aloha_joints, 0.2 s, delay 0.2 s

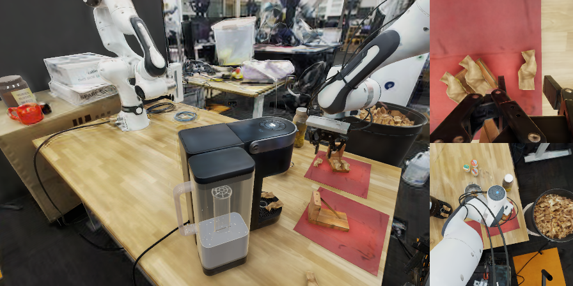R joints -10 38 -9 -110 9 146 54, 578 -196 58, -4 0 -100, 98 18 -4, 49. Camera 264 598 542, 69 -52 -50, -61 -79 -2
[-0.170, 0.666, -0.154, -1.922, 0.156, 2.550, 0.949, 0.55]

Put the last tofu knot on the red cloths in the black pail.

[-0.172, 0.672, -0.147, -1.917, 0.166, 2.581, 0.953, 0.55]
